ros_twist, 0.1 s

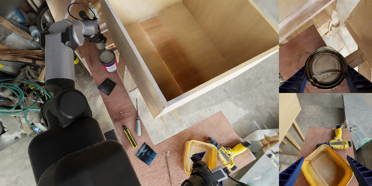R 444 -223 209, 81 11 -57, 15 -99 2, 103. L 224 735 45, 19 32 -93, 86 -51 0, 73. Camera 188 19 985, 13 26 -96, 90 -44 0

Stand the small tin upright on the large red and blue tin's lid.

right_twist: {linear: {x: 0.000, y: 0.000, z: 0.000}, angular: {x: 0.00, y: 0.00, z: 0.00}}
right_gripper: {position: 0.103}
left_twist: {linear: {x: 0.002, y: 0.002, z: 0.012}, angular: {x: 0.00, y: 0.00, z: 0.00}}
left_gripper: {position: 0.055}
